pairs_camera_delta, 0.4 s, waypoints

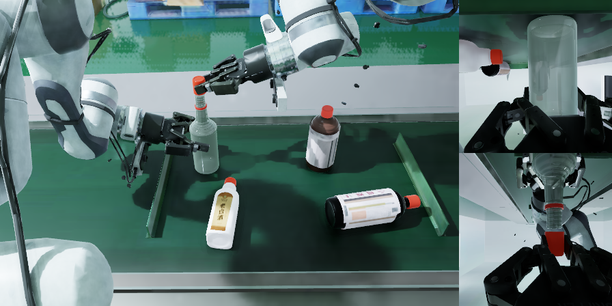R -64 -154 866, -92 28 28, -3 66 -75, 28. L -57 -35 970, 97 19 14, 2 -66 75, 66. Camera 702, -4 -75 -66

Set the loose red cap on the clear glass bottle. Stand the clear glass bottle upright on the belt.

R: position x=-1 y=+13 z=+10 rotation rx=-0.3 ry=-0.2 rz=+0.1 grip=-28 | L: position x=+1 y=+10 z=+5 rotation rx=-0.4 ry=-0.2 rz=+0.9 grip=-41
